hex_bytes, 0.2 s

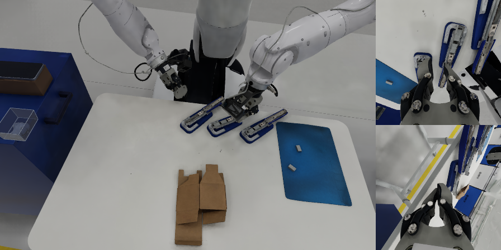R -7 699 654, 57 63 -52, 47 -78 -42, 0. L 196 653 514, -20 97 -14, -63 -2 78, 21. Camera 729, 2 81 59, 100 -3 0

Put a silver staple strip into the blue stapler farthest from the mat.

800800800800800800FFF79573D7CA8297D270DCFE
